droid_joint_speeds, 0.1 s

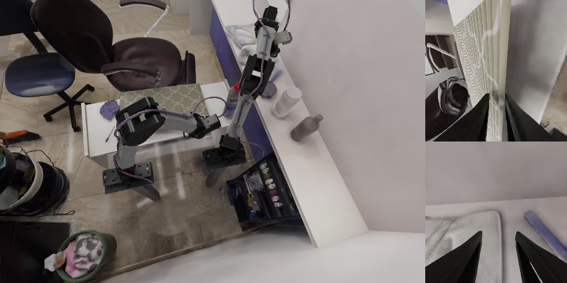R joints -30 123 122 -55 32 53, 416 -572 241, 15 -69 -70, -98 -2 -19, 48. L joints -77 112 65 -32 -43 18, 196 -100 52, 69 2 -72, -72 1 -69, 21. Camera -255 7 888, 35 -20 -91, -25 -96 12

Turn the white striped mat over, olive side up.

[0.00, 0.00, 0.00, 0.00, 0.00, 0.00, 0.45, 0.11, 0.12, 0.05, -0.08, 0.51, -0.04, 0.70]
